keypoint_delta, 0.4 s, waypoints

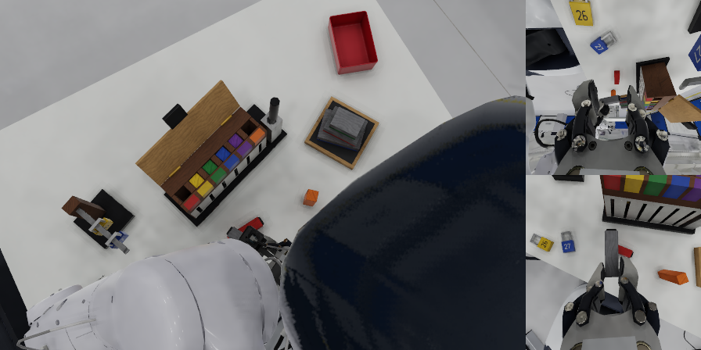R -9 898 32, -56 74 37, 57 2 82, 22. L -176 875 -31, 31 93 21, -55 -1 84, 46. Camera 1023, 0 98 19, 100 0 0

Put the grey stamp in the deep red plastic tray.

R572429565537512532518513490 L572565559504499497498499505
